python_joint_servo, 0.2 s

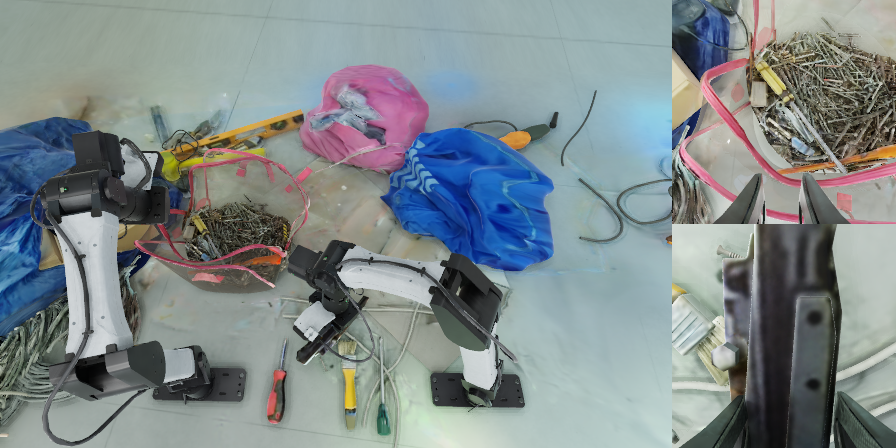R joints 63 111 83 -66 -12 -76, 128 12 63, -21 4 -98, 65 75 -11, 44. L joints 14 76 98 -83 7 12, 275 358 307, 49 0 -87, 1 -100 1, 19. Camera -151 0 956, 52 1 -85, 2 -100 0
right.servo_j([1.092, 1.944, 1.456, -1.149, -0.205, -1.331])
right.gripper.move(0.044)
left.servo_j([0.241, 1.330, 1.706, -1.446, 0.118, 0.203])
left.gripper.move(0.019)

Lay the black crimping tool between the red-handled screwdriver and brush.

right.servo_j([1.297, 1.978, 1.514, -1.197, -0.242, -1.607])
right.gripper.move(0.000)
left.gripper.move(0.020)
